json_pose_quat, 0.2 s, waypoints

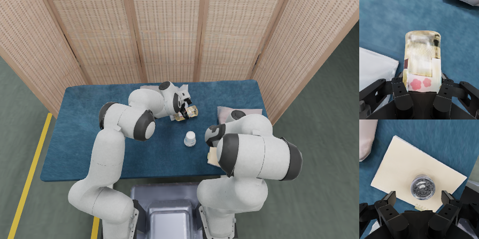R 326 -326 91, 1 1 -100, -97 -25 -1, 85. L 584 -125 36, 2 -39 -92, -96 -28 9, 55. Camera -171 -34 1225, 51 -3 -86, -5 -100 1
{"right": {"position": [0.326, -0.326, 0.091], "rotation": [0.006, -0.792, 0.611, 0.001], "gripper": 0.085}, "left": {"position": [0.584, -0.125, 0.036], "rotation": [0.152, 0.788, -0.583, 0.127], "gripper": 0.055}}

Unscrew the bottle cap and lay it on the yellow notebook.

{"right": {"position": [0.332, -0.314, 0.135], "rotation": [-0.001, -0.756, 0.654, -0.002]}, "left": {"position": [0.582, -0.124, 0.074], "rotation": [0.175, 0.852, -0.485, 0.090], "gripper": 0.040}}
